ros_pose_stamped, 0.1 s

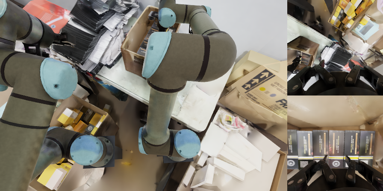R 639 -176 125, -1 0 -100, 88 -47 -1, 68. L 371 271 410, 48 0 -88, 2 100 1, 87. Camera -45 -8 871, 38 -4 -92, -6 -100 2
right_pose: {position: {x: 0.6395, y: -0.1759, z: 0.1249}, orientation: {x: -0.858, y: -0.514, z: 0.003, w: 0.002}}
right_gripper: {position: 0.0680}
left_pose: {position: {x: 0.3714, y: 0.2707, z: 0.4100}, orientation: {x: 0.009, y: 0.969, z: 0.004, w: 0.245}}
left_gripper: {position: 0.0871}

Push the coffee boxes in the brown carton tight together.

right_pose: {position: {x: 0.6681, y: -0.1555, z: 0.1340}, orientation: {x: -0.857, y: -0.514, z: -0.031, w: 0.018}}
right_gripper: {position: 0.0535}
